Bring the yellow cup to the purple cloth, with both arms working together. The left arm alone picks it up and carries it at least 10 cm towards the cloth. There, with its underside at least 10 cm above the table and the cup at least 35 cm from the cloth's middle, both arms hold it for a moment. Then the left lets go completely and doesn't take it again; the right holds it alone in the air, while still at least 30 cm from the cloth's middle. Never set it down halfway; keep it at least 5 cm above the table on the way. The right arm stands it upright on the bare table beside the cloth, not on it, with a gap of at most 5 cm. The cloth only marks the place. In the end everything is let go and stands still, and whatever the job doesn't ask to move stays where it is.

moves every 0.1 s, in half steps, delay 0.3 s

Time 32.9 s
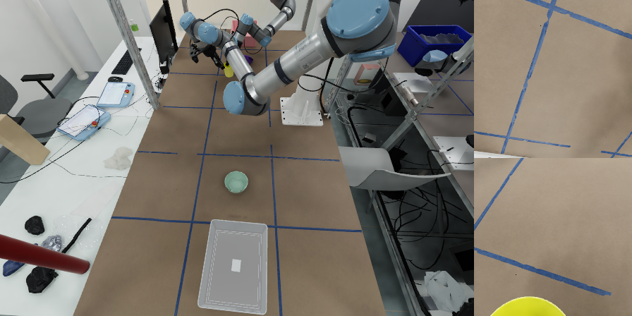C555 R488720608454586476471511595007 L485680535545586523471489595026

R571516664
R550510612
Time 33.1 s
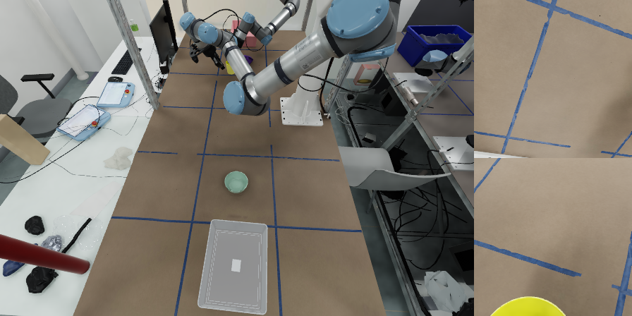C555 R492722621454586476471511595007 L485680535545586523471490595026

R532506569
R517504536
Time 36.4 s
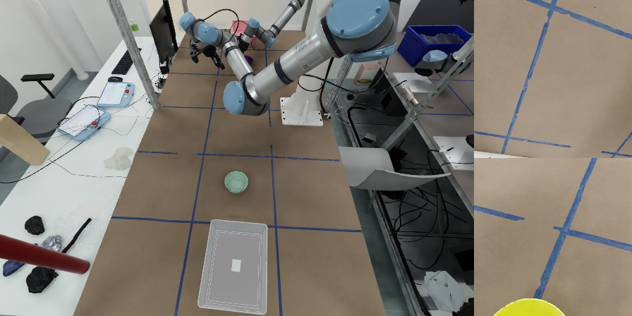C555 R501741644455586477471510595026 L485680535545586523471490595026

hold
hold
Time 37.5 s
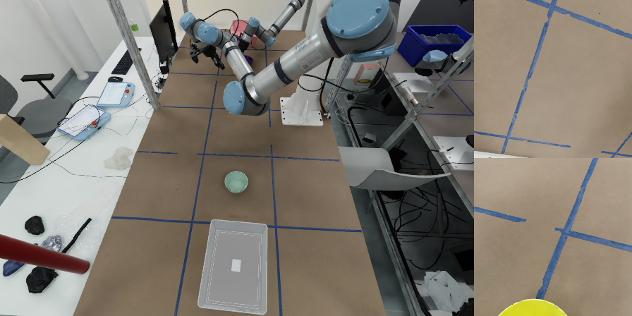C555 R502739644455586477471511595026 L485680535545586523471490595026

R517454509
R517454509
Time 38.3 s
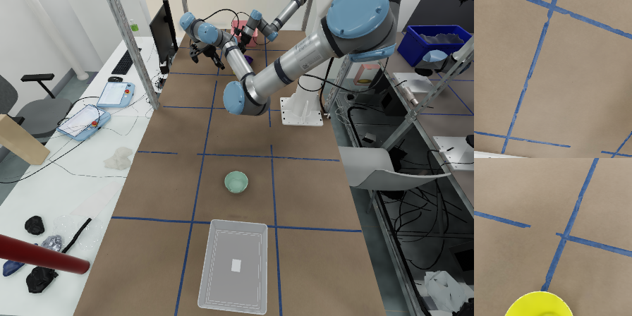C555 R506728646455586477471511595026 L485680535545586523471490595026

R503494500
R501496501
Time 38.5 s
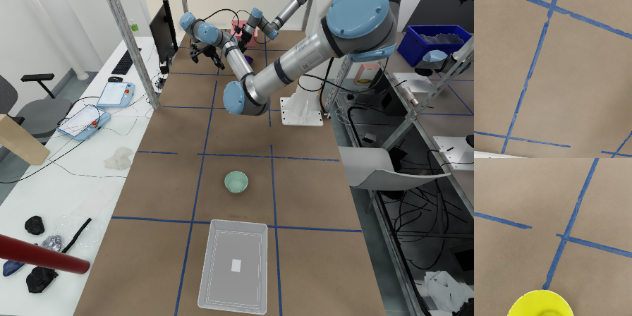C555 R506726647455586477471511595026 L485680535545586523471490595026

hold
hold
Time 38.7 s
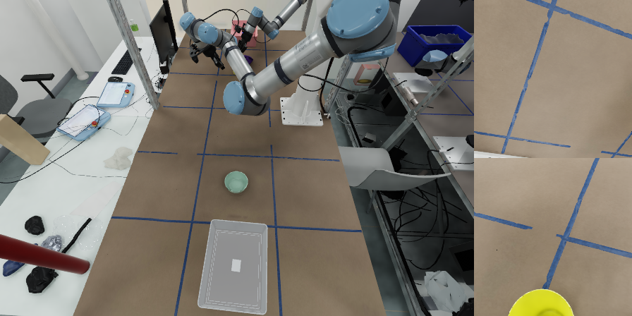C555 R507725647455586477471511595026 L485680535545586523471490595026

hold
hold
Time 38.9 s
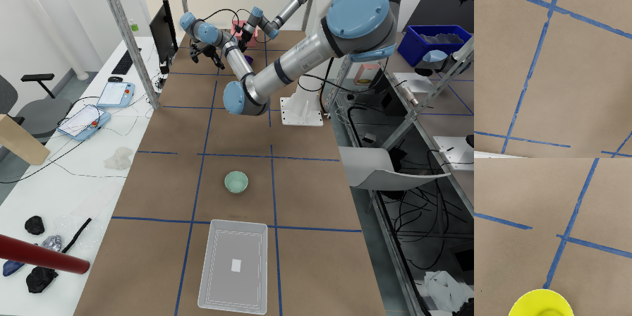C555 R507724647455586477471511595026 L485680535545586523471490595026

hold
hold
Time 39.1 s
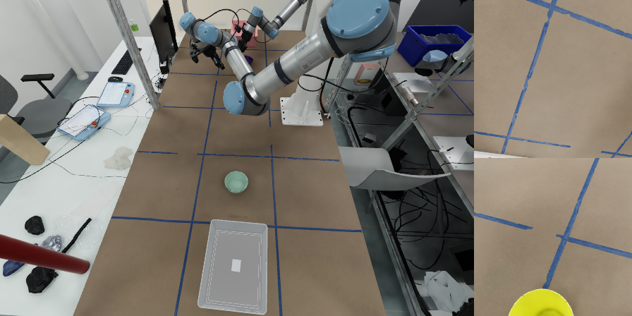C555 R507724647455586477471511595026 L485680535545586523471490595026

hold
hold
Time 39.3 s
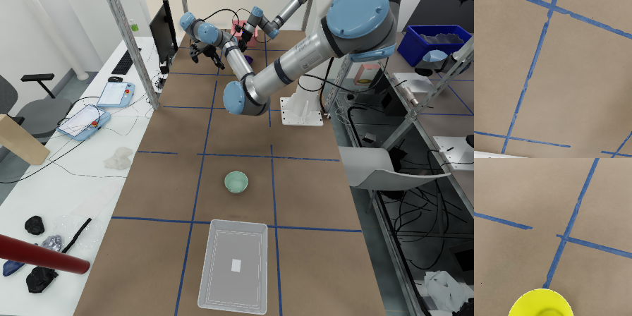C555 R507724647455586477471511595026 L485680535545586523471490595026

hold
hold
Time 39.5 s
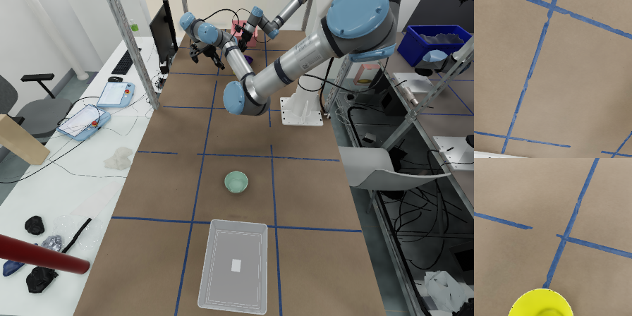C555 R507724647455586477471511595026 L485680535545586523471490595026

hold
hold
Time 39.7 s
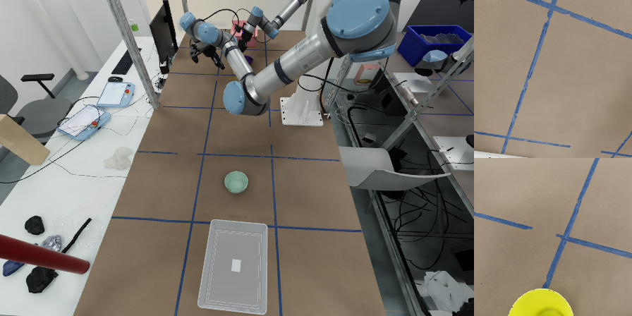C555 R507724647455586477471511595026 L485680535545586523471490595026

hold
hold
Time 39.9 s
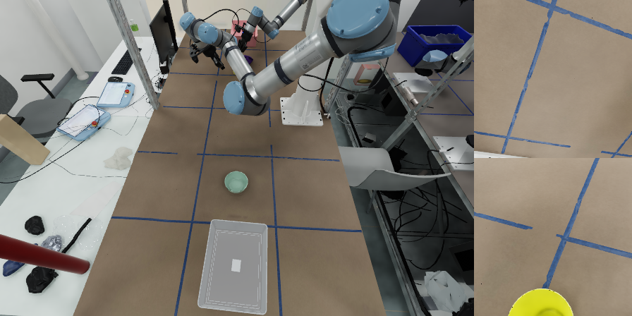C555 R507724647455586477471511595026 L485680535545586523471490595026

done
